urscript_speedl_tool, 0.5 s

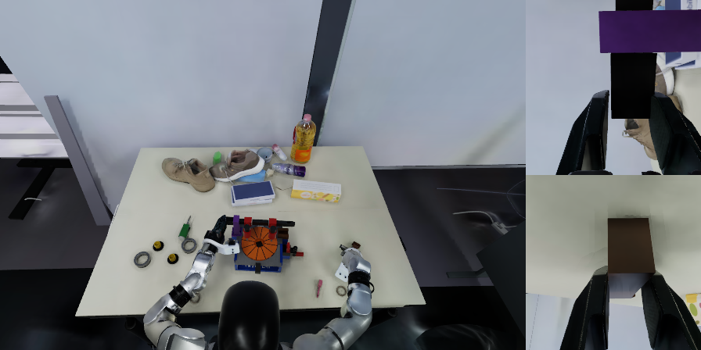R 374 965 451, 35 80 49, -83 1 57, 20. L -108 827 502, 32 0 95, -1 100 0, 26. Camera 987, 2 75 66, 100 -3 0

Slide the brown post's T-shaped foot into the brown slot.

speedl(in_tool([0.004, 0.010, -0.044, 0.01, 0.00, 0.00]), a=5) # right
rq_move(255) # right
speedl(in_tool([0.000, 0.000, 0.000, 0.00, 0.00, 0.00]), a=5) # left
rq_move(255) # left
